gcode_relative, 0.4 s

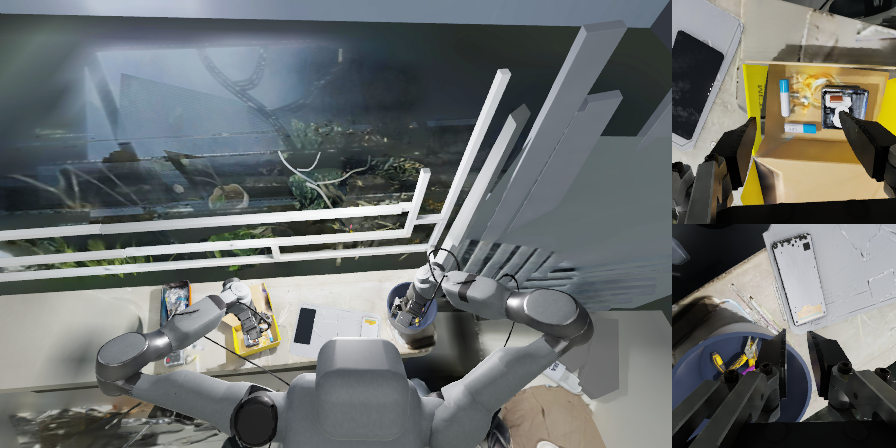R 364 -164 210, 0 24 -97, 37 90 22, 19. L 327 330 119, -1 -11 -99, -44 89 -9, 62. Camera -83 39 1470, 56 2 -83, 4 -100 1

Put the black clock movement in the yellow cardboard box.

T1 G91 G1 X0.0 Y0.0 Z0.0 A0.0 B0.0 C0.0 S20.2
T2 G91 G1 X9.9 Y-61.2 Z43.2 A-6.2 B0.4 C1.4 S63.3
